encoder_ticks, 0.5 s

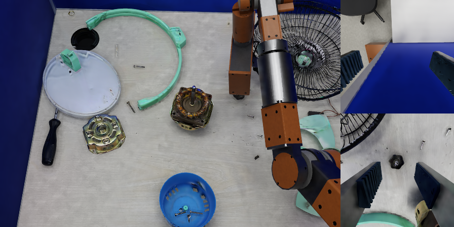R joints 153 -114 -73 -44 -35 106 101, 566 -136 80, -2 -14 -99, -99 12 0, 42. L joints -8 44 103 113 15 151 151, 260 461 443, 0 1 -100, 100 -2 0, 88. Camera 62 20 955, 43 1 -90, 3 -100 0
3784,754,1219,1551,1652,3256,3196,42,1955,2543,3223,3332,2214,3765,3772,88

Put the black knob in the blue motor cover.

3778,760,1223,1580,1653,3221,3207,42,1955,2543,3223,3332,2214,3765,3772,88
